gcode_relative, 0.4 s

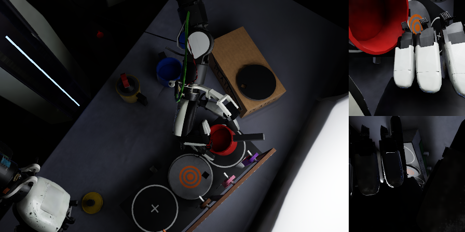R 320 -281 200, -34 -4 -94, -93 -15 34, 90, tips 39 129 71, 43 10 79, 22 74 7, 36 73 -8, 46 74 -26. L 559 101 142, 61 18 -77, -9 -95 -30, 70, tips 45 -115 68, 45 -19 73, 24 -71 8, 36 -69 -6, 50 -67 -21. Camera 542 -80 833, -16 23 -96, 82 58 0

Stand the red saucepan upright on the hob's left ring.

T1 G91 G1 X0.5 Y-0.3 Z0.0 A0.0 B0.0 C0.0 S94.9
T2 G91 G1 X10.9 Y7.3 Z-3.9 A-8.6 B13.2 C3.0 S25.9
